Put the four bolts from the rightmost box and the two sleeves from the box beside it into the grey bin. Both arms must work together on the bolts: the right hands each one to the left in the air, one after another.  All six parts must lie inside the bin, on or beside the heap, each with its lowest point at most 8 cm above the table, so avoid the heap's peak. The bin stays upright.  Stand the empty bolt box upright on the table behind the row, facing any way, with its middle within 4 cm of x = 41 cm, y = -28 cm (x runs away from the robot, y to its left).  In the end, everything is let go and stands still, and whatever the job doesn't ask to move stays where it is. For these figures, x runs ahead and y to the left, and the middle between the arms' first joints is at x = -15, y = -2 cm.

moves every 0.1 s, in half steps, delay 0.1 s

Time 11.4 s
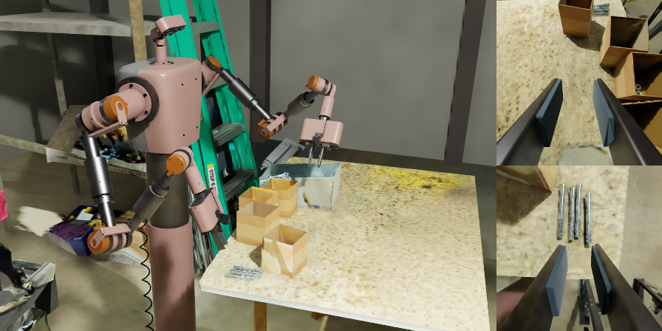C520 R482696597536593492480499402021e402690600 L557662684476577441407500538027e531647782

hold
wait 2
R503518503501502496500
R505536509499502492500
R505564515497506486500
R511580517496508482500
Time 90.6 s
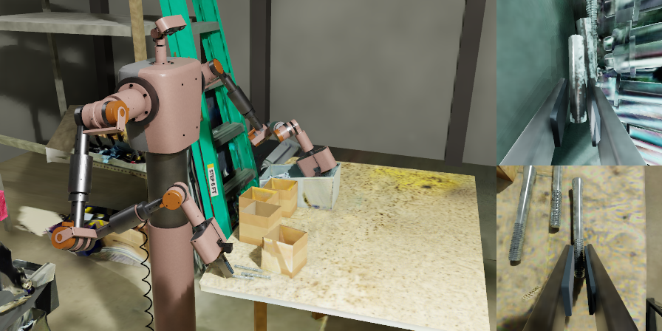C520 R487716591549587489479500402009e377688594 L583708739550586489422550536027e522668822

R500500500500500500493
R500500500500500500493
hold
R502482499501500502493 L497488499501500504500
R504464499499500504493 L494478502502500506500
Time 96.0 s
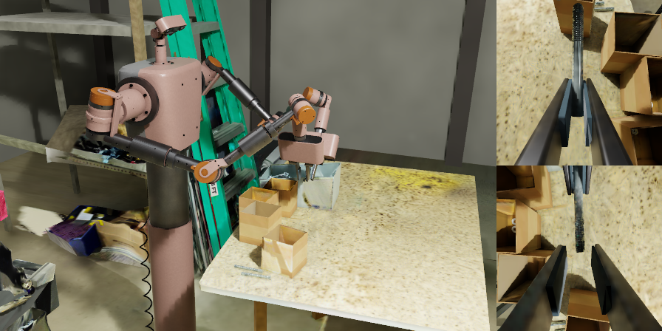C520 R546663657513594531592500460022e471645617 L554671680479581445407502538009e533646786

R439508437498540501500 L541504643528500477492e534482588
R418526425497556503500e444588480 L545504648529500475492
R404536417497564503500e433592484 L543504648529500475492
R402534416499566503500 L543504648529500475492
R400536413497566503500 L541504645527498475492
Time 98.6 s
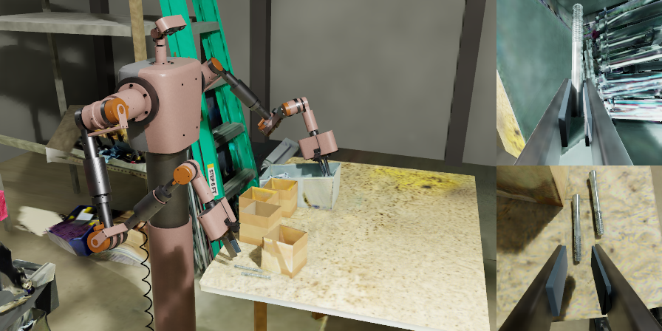C520 R493709605547587483466500406022e395695614 L580696736536589471419545538009e530657829

R508540499 L508558499497500491492
R504532501 L504546499e473532501
R504528499 L506538498499500498492e476528498
R502516499 L502522499
R500506500 L500508500
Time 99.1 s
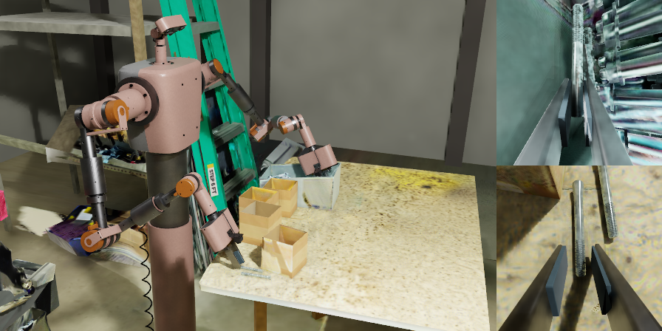C520 R494716604547587483466500406022e390695616 L582707737540587470421549538009e523664832

hold
hold
hold
hold
R499500503499500498479 L500500500499500498519
R500500500499500498479 L500500500500500500519
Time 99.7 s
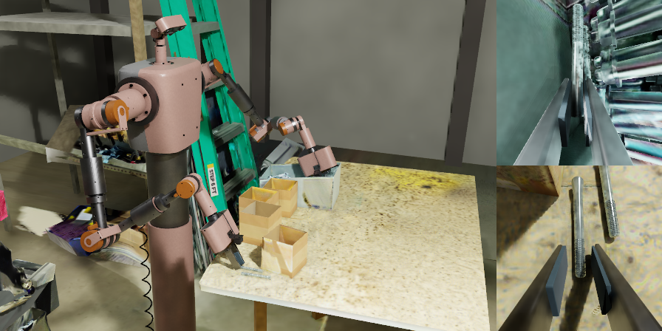C520 R494717605547586483465500406009e390695616 L582707736540586470422550537015e523665832

R500502500500500500493 L498500501500500500513
R500500500500500500493
R500500500500500500493
hold
R499482498501500504493 L496488501501500504500
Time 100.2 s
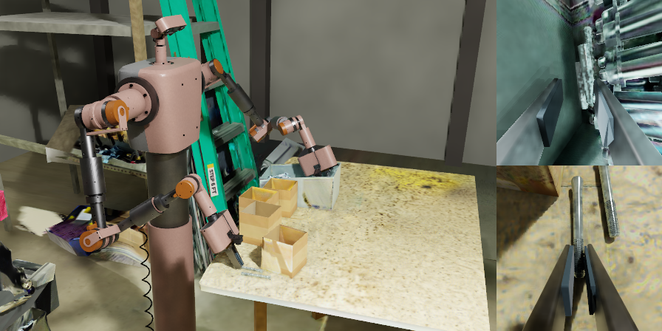C520 R494717605547586482465500406009e392695615 L582707736541586470422550537027e524664832

R501462497502500506493 L492476503503500508500
R504432494503500508493 L484446504507500514500
R508410493503498509493 L477420506509500520500
R516386490503496508493 L474396505511500524500
R522372490502494506493 L471388508512500528500
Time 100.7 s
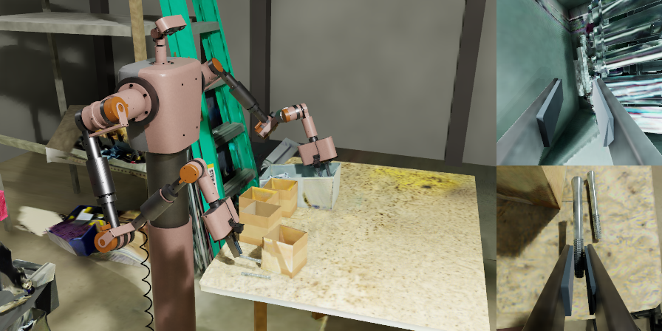C520 R493703603539591485466499406009e406692611 L578695738530592475416538540027e529658827

R528360494504490505493 L467386484506500528500
R532356499504486505493 L466392463500500530500
R559392540501462504493 L465422427487502530500
R585428578499438503493 L470448400478502527500
R594462602501426502493 L470468387475500524500e492506420
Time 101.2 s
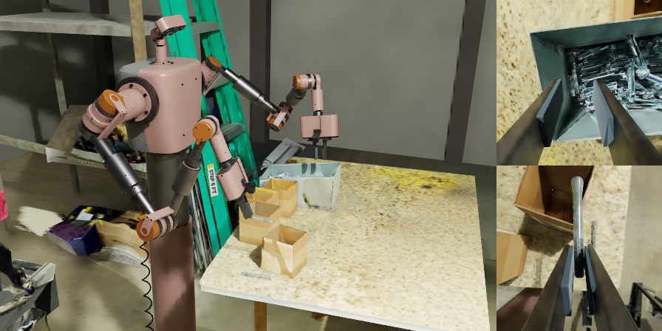C520 R503673607537593494487499401009e439677604 L569671729505596474410515541027e539644812

R594480608501424502493 L469474386474500522500e487512422
R593488611501424502493 L469474384472500523500
R591488612501424502493 L469476386473500525500
R591486612501426502493 L471476389472500523500
R591486612499426503493 L474478392474500522500
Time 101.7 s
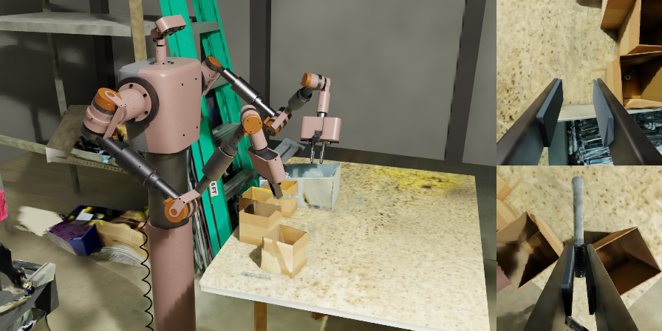C520 R529669638529594521560499420009e458662612 L561665697484585450407505538027e536646793

R589486606499428503493 L475488407481500518500
R585486601499430503493 L475498418486500514500
R561490574501452502493 L476514432494500506500
R539492550501472504493 L477526442e498494482
R516496526501486502493 L480530456e503494497
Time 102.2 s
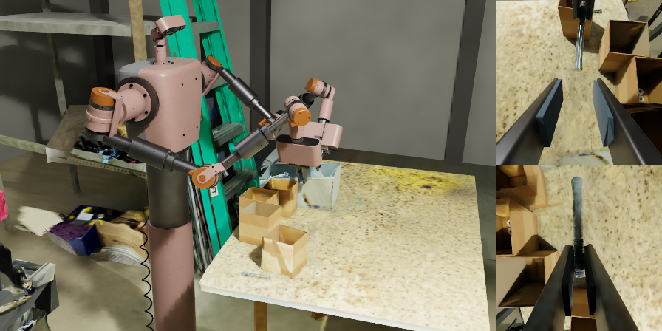C520 R547666658514594531591500459009e472646619 L555664678476577440407500537027e532646782

R505500509 L485534471
R501498502 L491526480
L493524486
L495514491e506496511
L499504496e509492514
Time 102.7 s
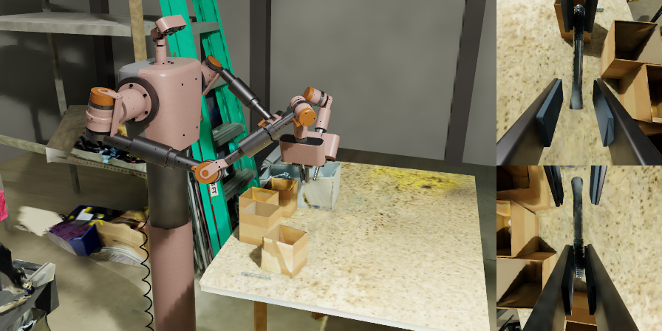C520 R548666660513594531592500462009e473643620 L552671671476577441407500538027e532646780

hold
hold
hold
L501502502498500501472
L500502500498500501472
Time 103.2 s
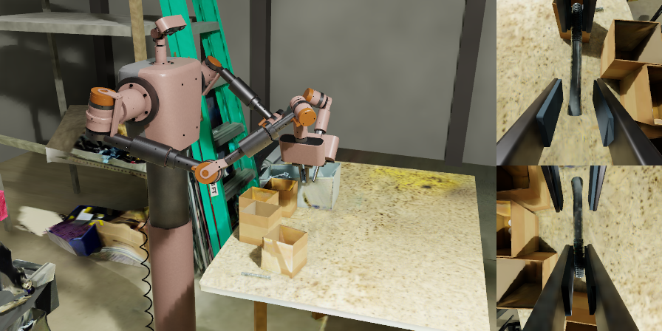C520 R548666660513594531592500462009e473643620 L552671671476577441407500538018e533645781

L500502500500500500490
L500500500500498500492
L500498500500498500492
L500498500500500500492
hold
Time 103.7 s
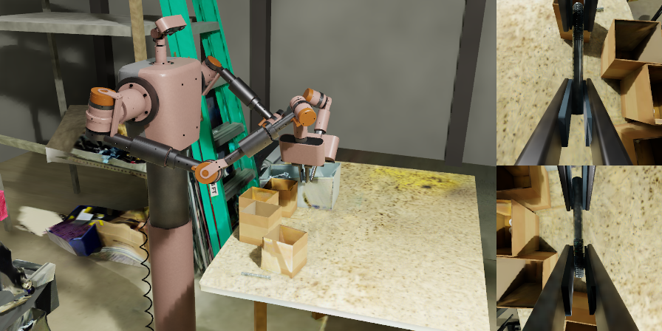C520 R548666660512594531593500463009e473643620 L552671671476577440408501538009e533645782

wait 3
R500502500500500500514
R500500500500500500513
R500500500500498500508
hold
hold
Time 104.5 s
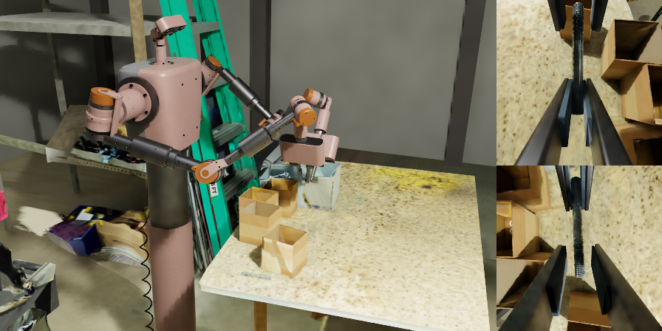C520 R548666660512594531592501461022e473643620 L552671671476577440408500538009e533645782

hold
R493490488 L504502516504500499491
R489478474 L509502531507500495491
R477482459498508501500 L520502567513500489491
R468490446498520501500 L527502599517500483491e526488567
R446508426498538501500 L535504621522500479491e528486577
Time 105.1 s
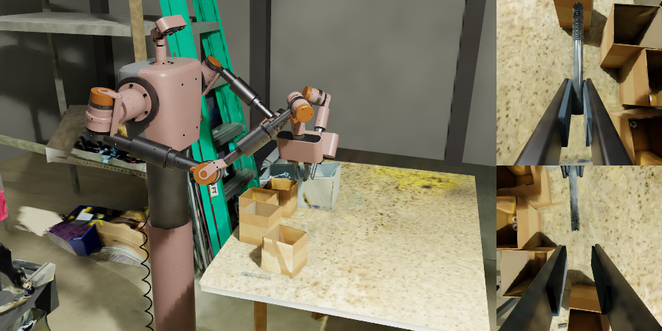C520 R544662653514594530590501456022e470646616 L556671683481582447407503538009e535644789

R427526409497552503500 L538504629524500479491
R417534398497558503500 L538504629525500480491
R416534396496560501500 L538504629525500480491
R413534393496562501500e431572474 L537504631524500479491
R413536393497562503500e432564478 L537502631524500479491
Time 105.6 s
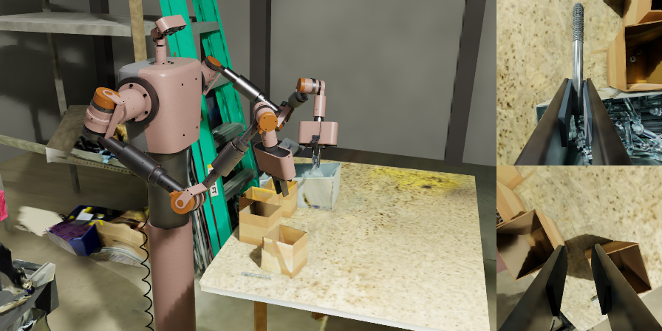C520 R524669628525595517554501416022e456663606 L565673716497594466409511540009e540641808

R411536396498562505500 L536502623525500480491e502496563
R411534394495562504500 L533504616523500481491e498500558
R412546402496562499500 L523500581514500486491
R412560408497562497500 L515502554510500492491
R417580434498554490500 L507500525505500496491
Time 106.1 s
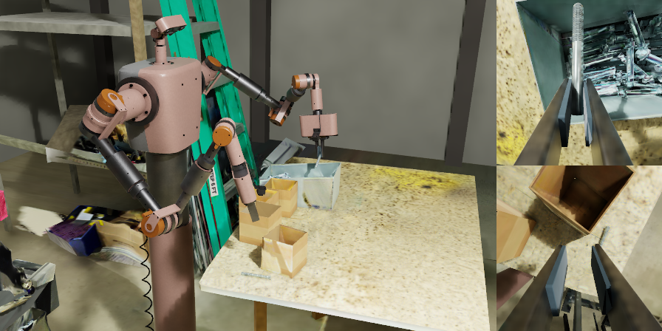C520 R501680603528596500500500400022e436677602 L572673741510598483411517542009e541639821

R426592454496546484500 L503500508
R444576475498530488500
R461552486498518494500
R483522493499508496500
R492508496
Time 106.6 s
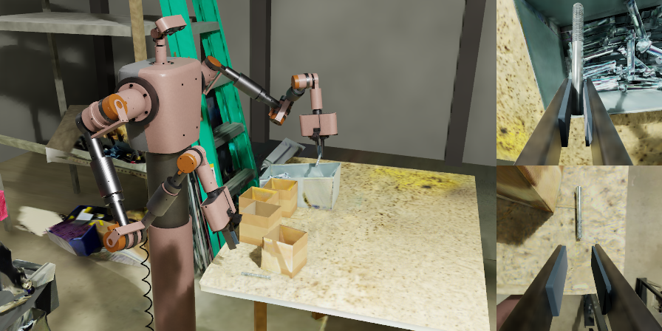C520 R490695597536593491475500403022e413690605 L572673742511598483411517542009e541639822

hold
hold
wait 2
R508512499499500498500 L506516498498500494491
R515526499498500494500 L511530496494500489491
R525550498496498489500 L521568494491500480491
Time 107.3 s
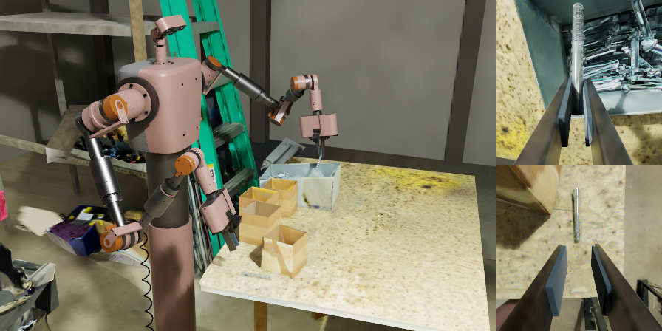C520 R491696596538592489474500404022e409691607 L573675741514597482411520542009e540641824

R532568495496498484500 L534598494487498471491
R528568496498500488500 L533608497487498471492
R522558496497500491500 L528602496487498471492
R512546498 L520578497491500480492e448564527
R506538500 L510560498494500489492e460548512
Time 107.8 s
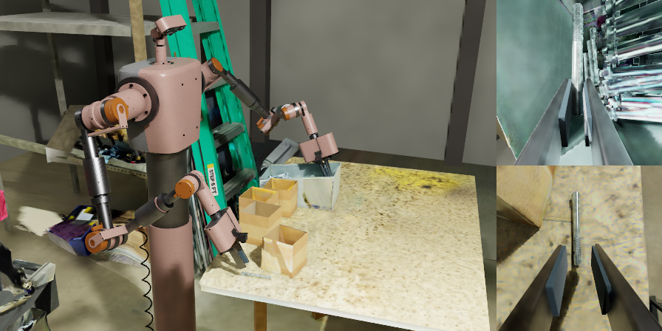C520 R499711594549586486474499403022e396694612 L581699740538588472420546538009e529656834

R504532501 L506544500
R504528501 L504536501499500496492
R502518499 L503520501
R500508500 L500508500
hold
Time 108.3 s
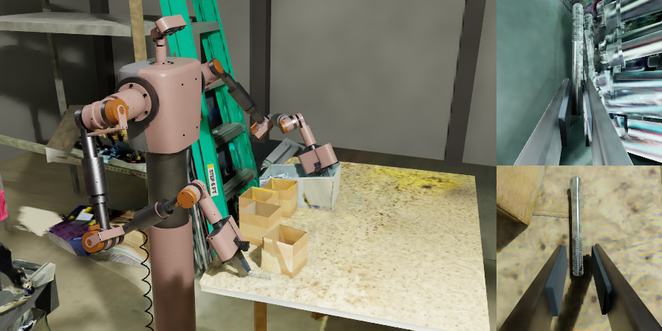C520 R499716594548586486474499403022e394695613 L583706739541586470421550536009e524662836

hold
hold
R500500500500500500479 L500500500500500500520
R500500500500500500479 L501500502500500500520
R500500500500500500493 L500500500500500500512
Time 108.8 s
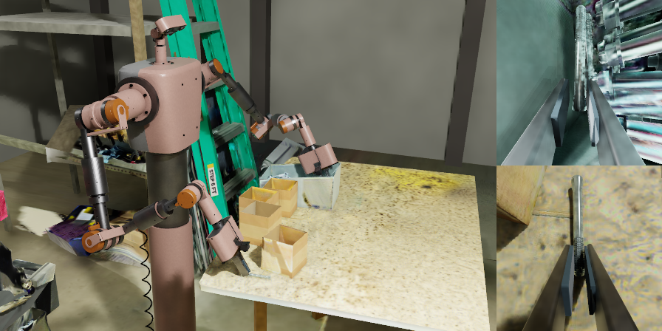C520 R499716594548586486474499403009e394695613 L583706739541586470421550536028e524662836

R500500500500500500493
R500500500500500500493
hold
R499480498501500502493 L497488503501500504500
R501460497502500506493 L492474503503500508500
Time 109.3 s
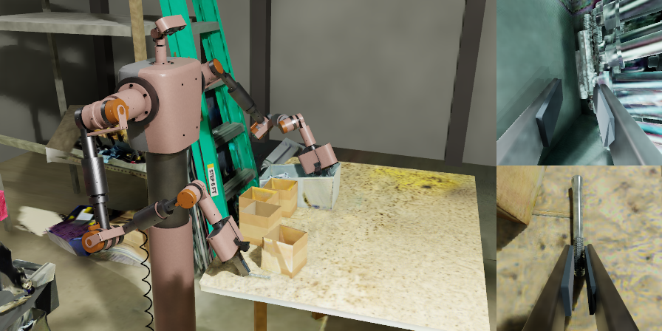C520 R499716594547587487474499403009e397694612 L583705739541586470421550536028e526660835

R504430494503500509493 L483444506508500516500
R510406492503498509493 L477418506510500522500
R517380489503496508493 L472394504511500526500
R522364490500494506493 L468384505512500528500
R532354499499488504493 L467388478505500530500
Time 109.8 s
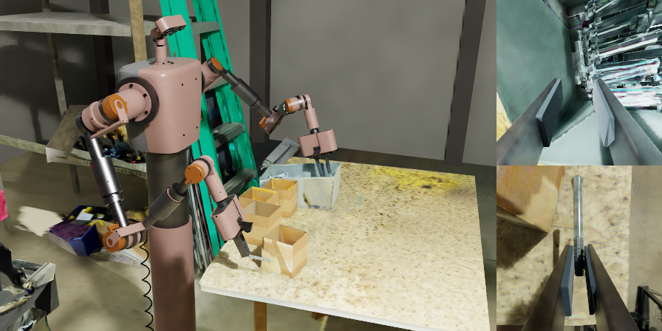C520 R500693593539592490477500403009e418687605 L576685742522595479413529540028e534650826

R537354508502482506493 L463398452496500531500e532452418
R558396554501460504493 L465430415485502529500e514480416
R576440598499440503493 L468456393477502525500
R582472621499432503493 L469472384474500522500
R580486627501430502493 L469474384472500523500
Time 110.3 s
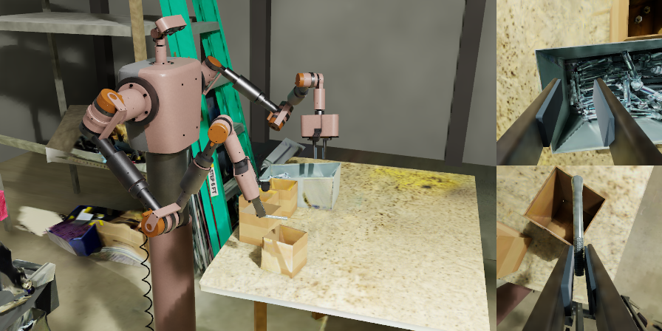C520 R515671609536593505517499401009e446671602 L567669721498595467408511538028e539643808

R582486628501430502493 L471476383472502523500
R580488627501432502493 L471476383474502522500
R580488627501432502493 L469476386473500520500
R580486627499430503493 L471476389473500520500e480508433
R576486623499434503493 L472488404481502518500
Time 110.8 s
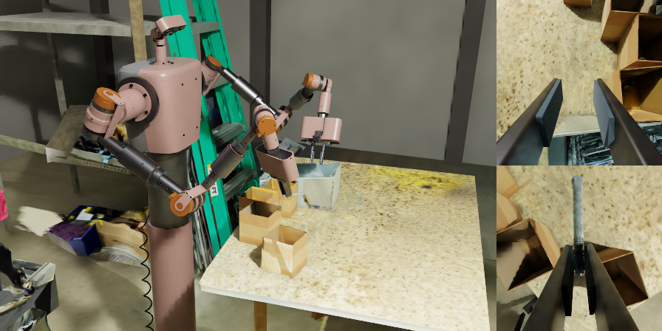C520 R534668637526594524568499427009e460660611 L561664695483583448407504537028e537644794

R572488618499436503493 L474498416486500514500
R553490587501454502493 L475514430492500507500
R536492557501472502493 L476524439
R516496526501488502493 L480530456e500494487
R505500509 L485528469e506492500
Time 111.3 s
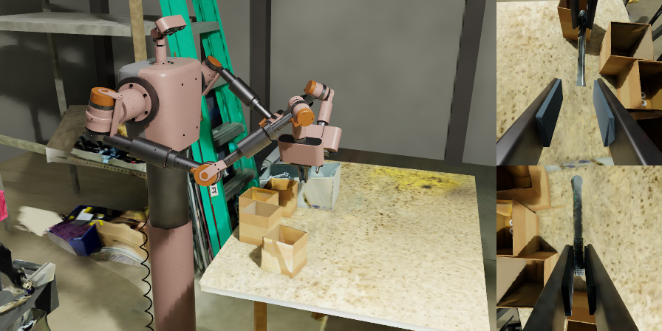C520 R548667660512594531593501462009e473644621 L554666674476576440407501538028e533645782

L491528482
L492524484
L496512489
L499504496e506492504
Le506492506
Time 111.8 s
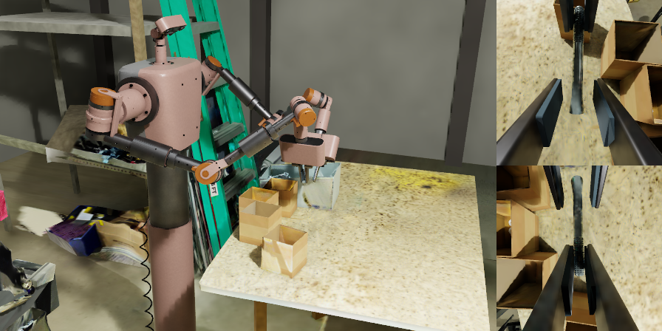C520 R548666660512594531593500462009e473643621 L552671671476576440407500537028e533645782

hold
hold
L498500501500500500472
L498500501500500500472
L500502500500500500490
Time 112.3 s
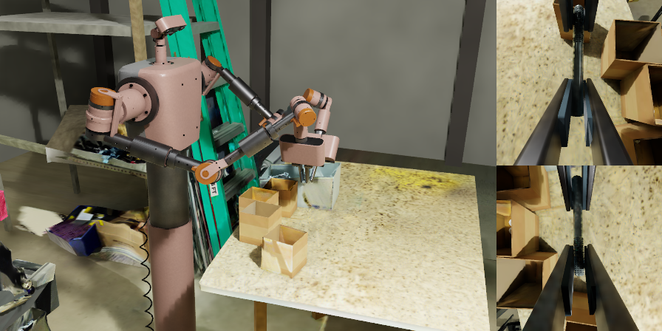C520 R548666660512594532593500463009e473643621 L552671671476577440408500538009e533645782

L500500500500500500491
L500500500500500500491
L499500498500500500492
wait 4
R500500500500500500521
R500500500500500500521
R500500500499498498513
hold
hold
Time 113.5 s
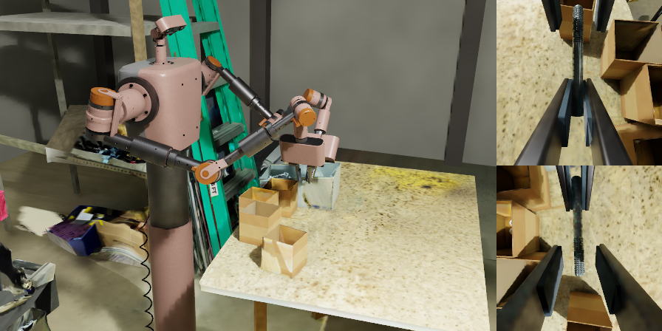C520 R548666660513594531592501462029e473643621 L552671671476576440408500538009e533645783

hold
R494490489 L505500519506500498491
R490480478 L512500538509500495491
R478476463500504500500 L525502580514498486491
R467478450502508499500 L532504614521498482491
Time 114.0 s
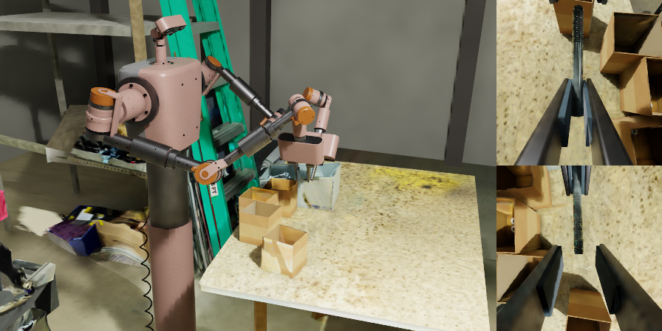C520 R546663656513594531592500461029e472645618 L554671679479581444407502537009e535644788

R448486438504518499500 L538504635526500478491e527486582
R434496430504524499500 L540504641528500477491
R446500445503518497500 L543504642527500475491
R463500462503512497500 L543504642527500475491
R482500481502506499500 L541504643528498477491
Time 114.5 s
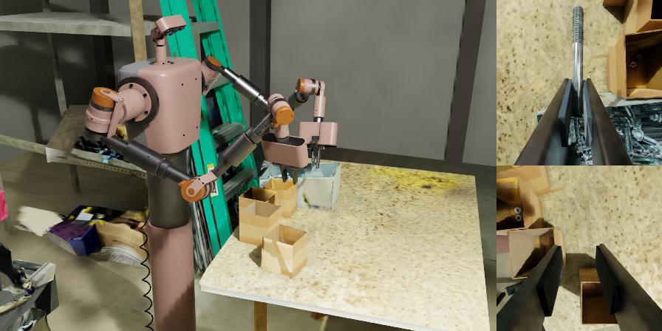C520 R534661643519593531586500448029e466652611 L563672711495593463408510539009e540642805

R495500493 L541504643528498477492e504492575
Re502502510 L546540611516498469492e485526578
Re502502512 L551576577505498462492
L544610535495500462492
L542622504488500462492
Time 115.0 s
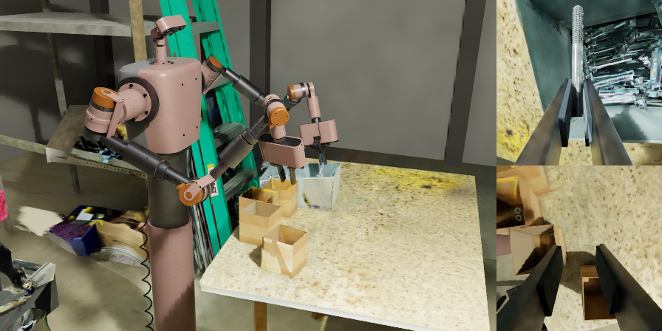C520 R533660642520593532585500447029e465653611 L576682738523595477413530539009e537646825

L526604497490500472492
L514576497494500483492e449566518
L510552498495500491492e461550503
L508542497496500495492
L504524499
